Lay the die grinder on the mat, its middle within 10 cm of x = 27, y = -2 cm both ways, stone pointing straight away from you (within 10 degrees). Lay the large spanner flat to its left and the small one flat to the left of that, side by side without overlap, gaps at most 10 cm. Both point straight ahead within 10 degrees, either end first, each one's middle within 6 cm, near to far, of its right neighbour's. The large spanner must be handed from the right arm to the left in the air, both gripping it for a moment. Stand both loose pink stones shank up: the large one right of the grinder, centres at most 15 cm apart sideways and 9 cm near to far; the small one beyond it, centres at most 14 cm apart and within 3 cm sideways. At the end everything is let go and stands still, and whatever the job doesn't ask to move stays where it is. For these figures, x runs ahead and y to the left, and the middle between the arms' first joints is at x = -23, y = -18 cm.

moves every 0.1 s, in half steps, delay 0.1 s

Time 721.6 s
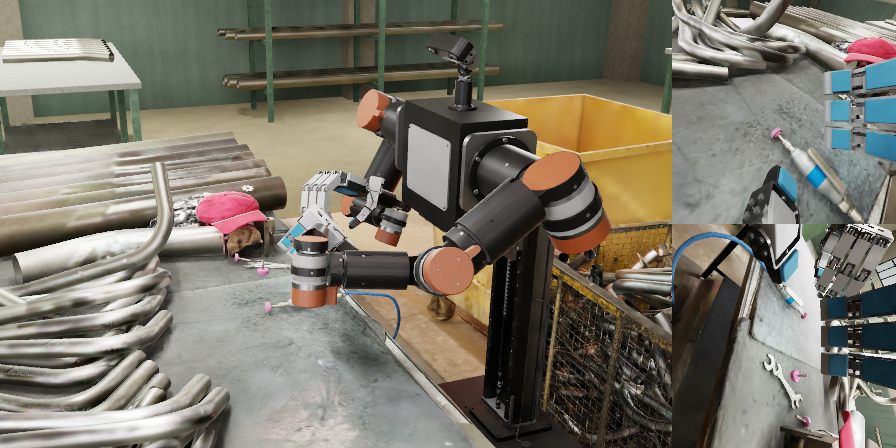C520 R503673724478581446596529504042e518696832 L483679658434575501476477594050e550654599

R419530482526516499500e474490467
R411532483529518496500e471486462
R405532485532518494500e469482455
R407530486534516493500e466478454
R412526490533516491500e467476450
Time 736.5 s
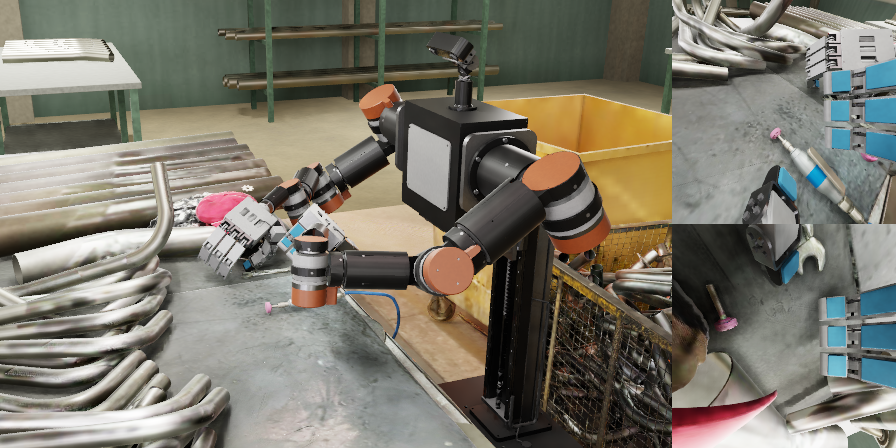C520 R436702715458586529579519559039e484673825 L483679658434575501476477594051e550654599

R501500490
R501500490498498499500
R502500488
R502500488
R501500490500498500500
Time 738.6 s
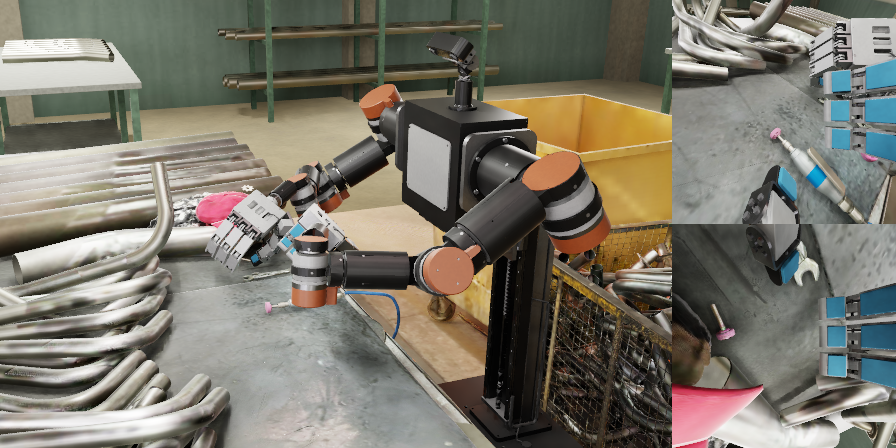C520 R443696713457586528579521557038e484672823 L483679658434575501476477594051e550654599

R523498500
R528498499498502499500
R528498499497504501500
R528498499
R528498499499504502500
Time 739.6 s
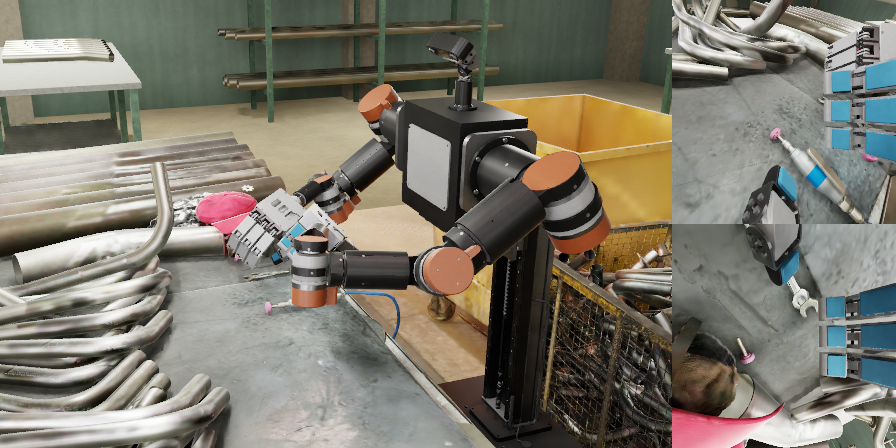C520 R456695713457585529582524553038e491679821 L483679658434575501476477594051e550654599

R528502499
R525504501500502500500
R523502500499504502500
R522502499
R519502500
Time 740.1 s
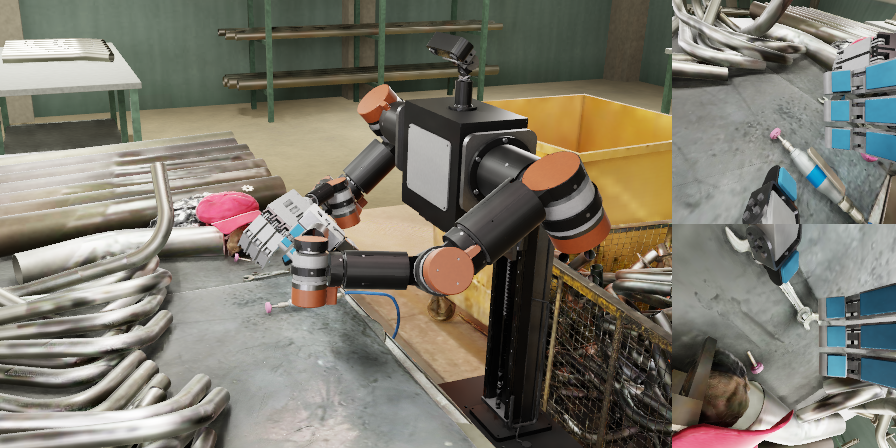C520 R463695713456585529583526550038e496683819 L483679658434575501476477594051e550654599

R515502501500502500500
R515502499
R515502499
R513504500499502502500
R511504500
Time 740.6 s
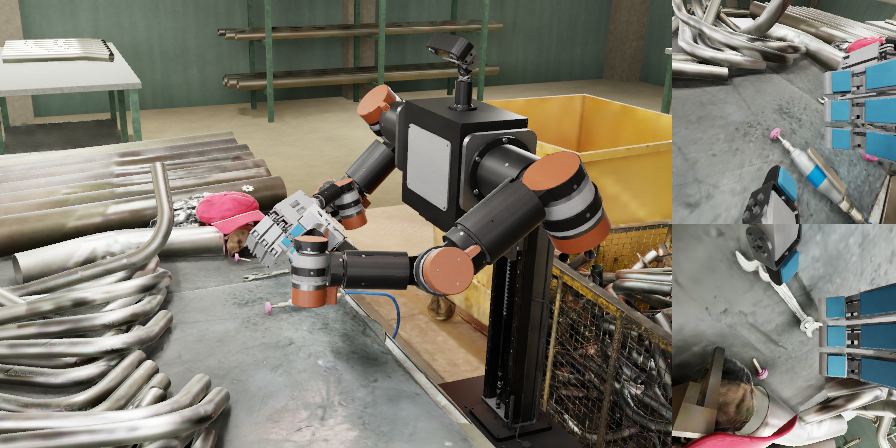C520 R467696713456585529583526549038e498684818 L483679658434575501476477594051e550654599

R511504500
R508502501
R506502500
R506500500
R506500500498502499500
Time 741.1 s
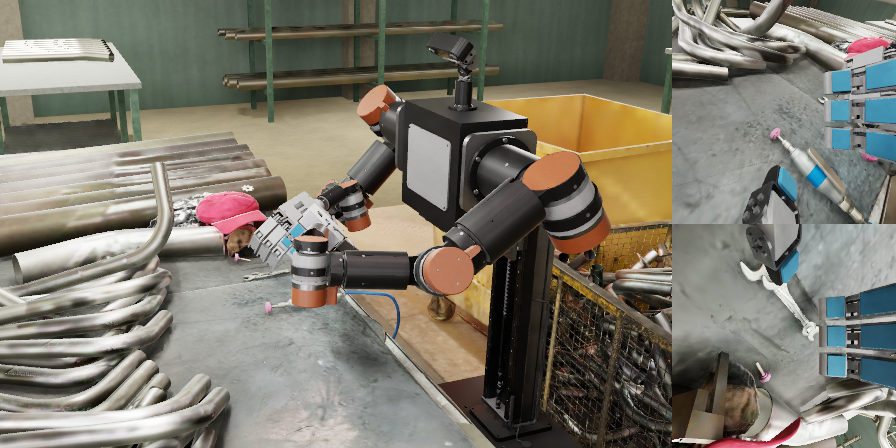C520 R469697713456585529584527548038e499686817 L483679658434575501476477594051e550654599

R506502500
R506502500
R506502500
R504502499
R504500499499500502500
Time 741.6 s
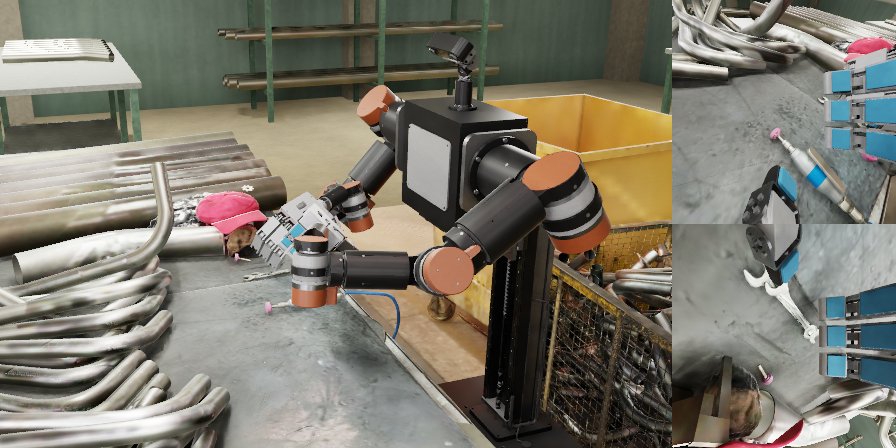C520 R471697713457585529584527547038e501687817 L483679658434575501476477594051e550654599

R504500499
R506502500
R506502500
R504502499500502500500
R504500499
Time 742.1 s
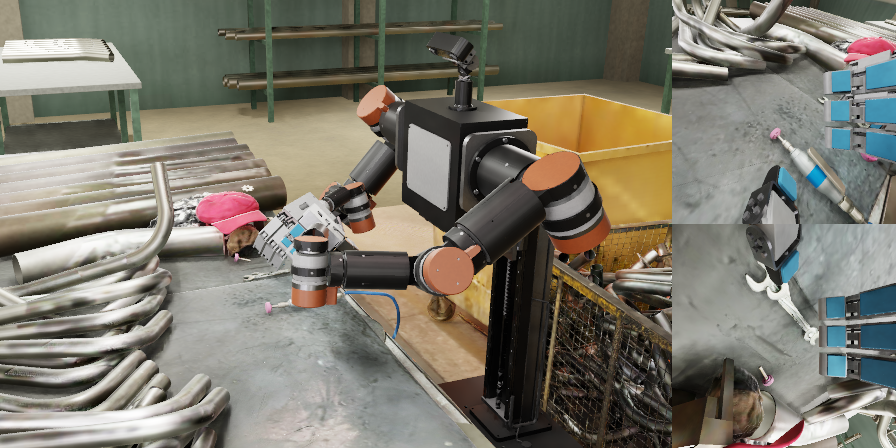C520 R472697713456585529584528546038e502687817 L483679658434575501476477594051e550654599

R504500499
hold
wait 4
R500512506
R499522510
R497518508
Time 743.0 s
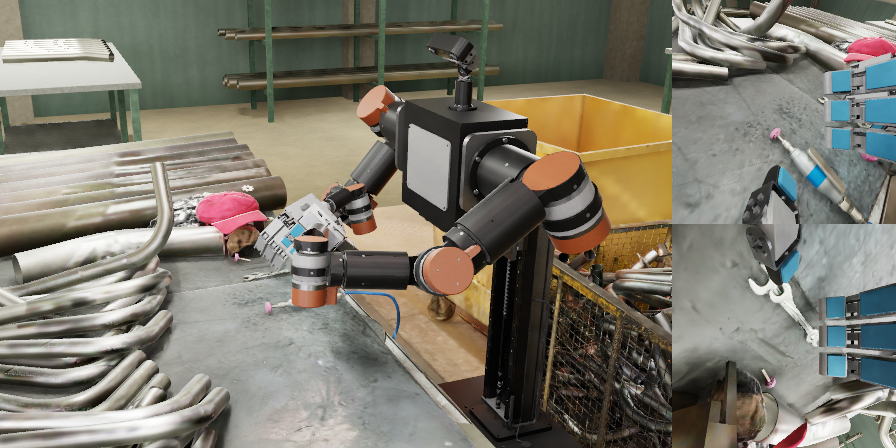C520 R472699714456585529584528546038e503688818 L483679658434575501476477594051e550654599

R499512504
R498506506
R497504508501502503500
R496502516501504504500
R494502523
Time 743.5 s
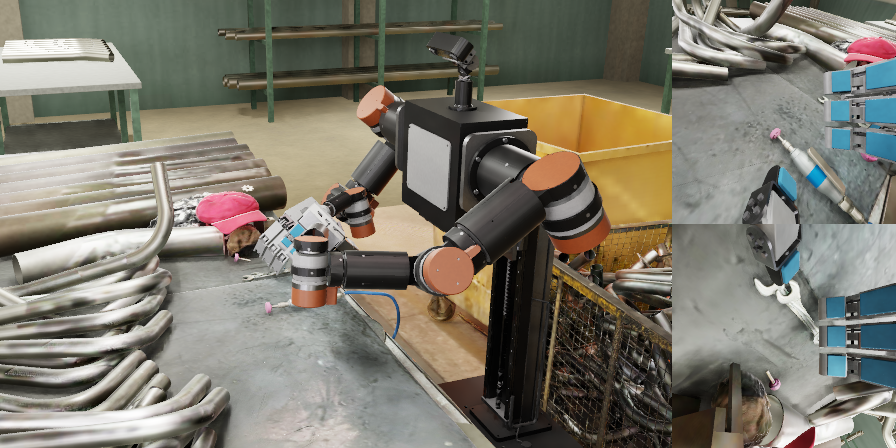C520 R472701716455584530584529545037e504689820 L483679658434575501476477594051e550654599

R495502515499502502500
R492502516499504502500e515510512
R489502524499504502500e515512516
R491502526499504502500
R494500517
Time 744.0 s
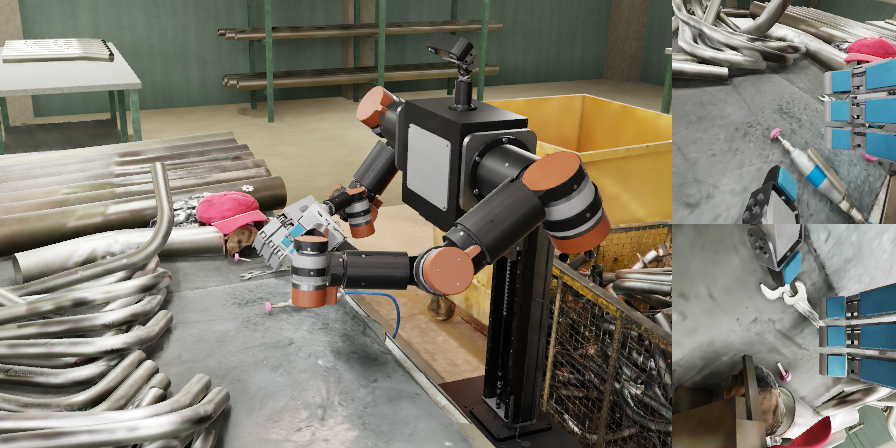C520 R470701721454584530585531543037e506691824 L483679658434575501476477594051e550654599

R490500516501502503500
R486500522501504504500
R487502525
R492502516
R491500514499504502500e516508510
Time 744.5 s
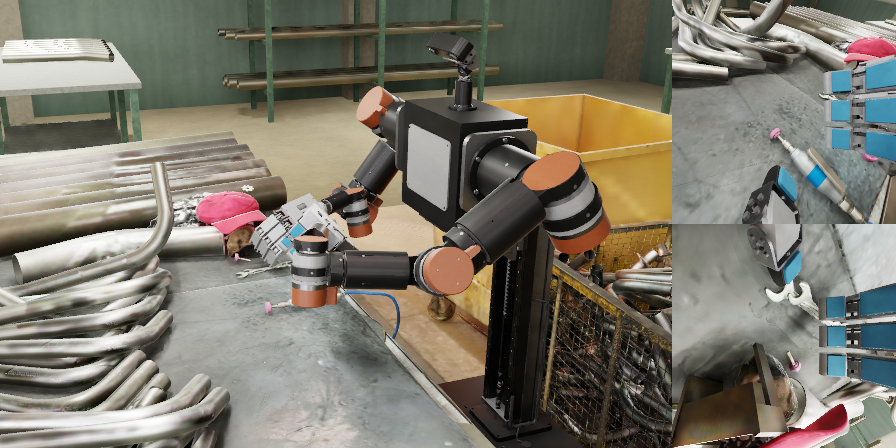C520 R467701727453582532585533541037e507692829 L483679658434575501476477594051e550654599

R488500517e517510511
R488502517499502502500
R489500513
R492500512501502503500
R492500512
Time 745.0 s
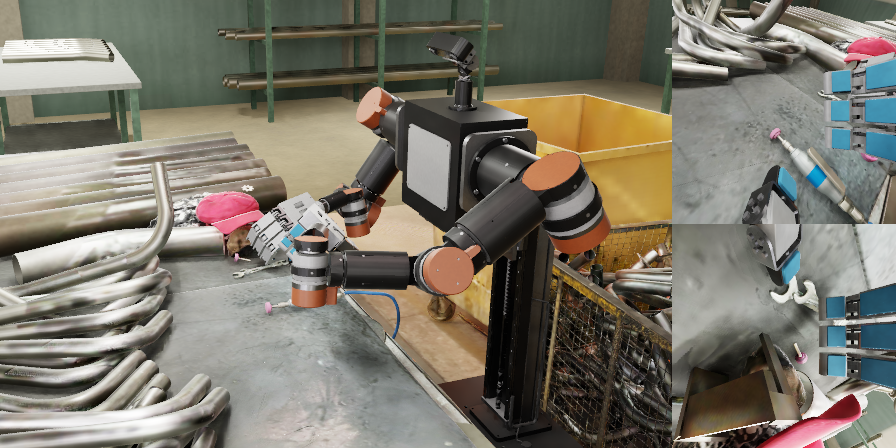C520 R464701730452582532585535539037e509693832 L483679658434575501476477594051e550654599

R492500512499502502500
R492500510e513506505
R499496504e512506496
R505492498
R506484489
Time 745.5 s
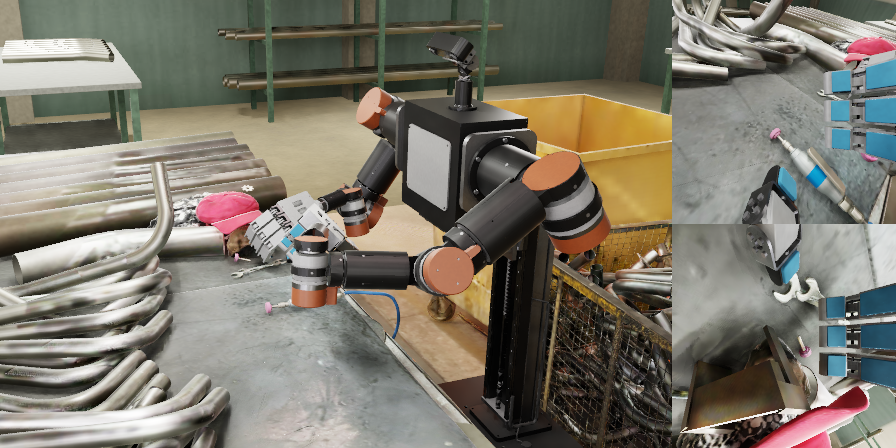C520 R463700732451581533585536538038e510693832 L483679658434575501476477594051e550654599

R505478487
R505476487
R503486491
R501496496
hold
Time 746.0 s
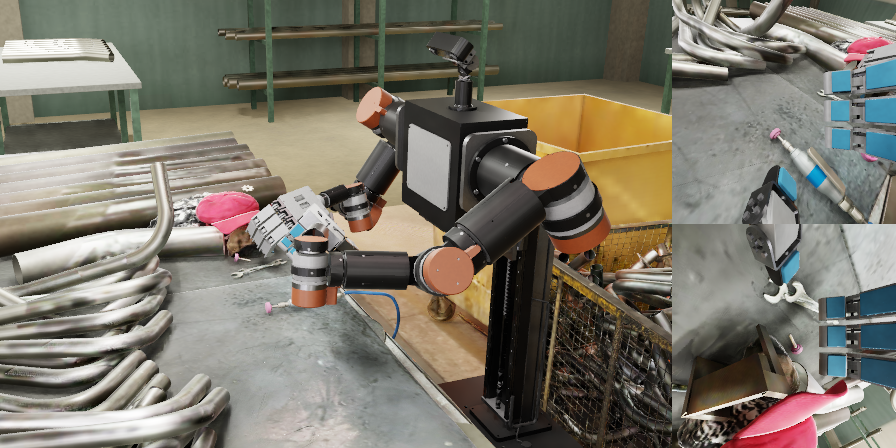C520 R464696730451581533585536538038e508692828 L483679658434575501476477594051e550654599

hold
R493504495501504496500e496498488
R478512486498514489500e485490465
R459514472494524481500e470478440
R445512463492534474500e461464418
R441500458487542470500e460450405
